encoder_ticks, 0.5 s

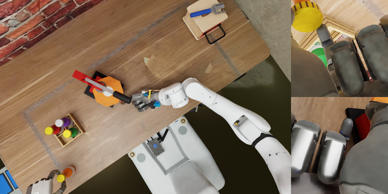R joints -33 -25 -29 -89 101 -58 -43, 536 52 64, 11 99 -8, 8 7 99, 24, tips -65 -144 231, -61 -177 232, -33 -144 134, -12 -146 130, 7 -153 122. L joints 91 55 -41 -103 31 -38 -34, 404 449 127, 0 0 -100, 100 -1 0, 31, tips -55 144 218, -56 187 220, -24 149 122, -4 151 119, 16 156 110. Camera 450 -7 979, 6 -5 -100, -55 -83 1
1671,1765,1712,1033,3195,1383,1559,24,-65,-144,231,-61,-177,232,-33,-144,134,-12,-146,130,7,-153,122,3083,2669,1578,881,2406,1617,1657,31,-55,144,218,-56,187,220,-24,149,122,-4,151,119,16,156,110

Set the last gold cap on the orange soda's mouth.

1643,1735,1721,996,3148,1400,1636,27,-64,-145,231,-61,-176,231,-33,-144,134,-12,-146,130,7,-153,122,3082,2667,1583,882,2411,1617,1662,45,-56,143,218,-56,186,220,-24,149,122,-4,151,119,16,156,110
